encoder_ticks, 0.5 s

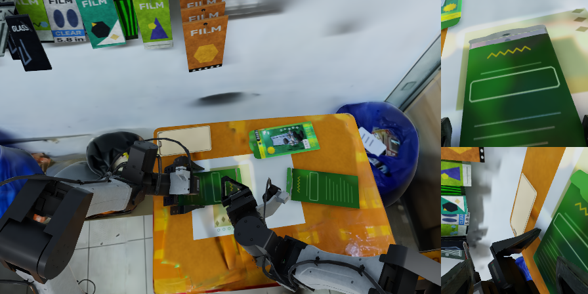R joints 61 94 29 40 34 98, 273 -20 108, 86 37 -35, -27 -24 -93, 64. L joints -20 112 44 14 49 57, 305 59 21, 9 -84 -53, -99 -1 -16, 98. Camera 47 5 843, 41 0 -91, -1 -100 0
2737,3113,2374,2499,2439,3168,64,1815,3324,2548,2208,2607,2696,98

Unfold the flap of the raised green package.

2737,3113,2374,2499,2439,3168,63,1818,3347,2553,2217,2605,2572,98
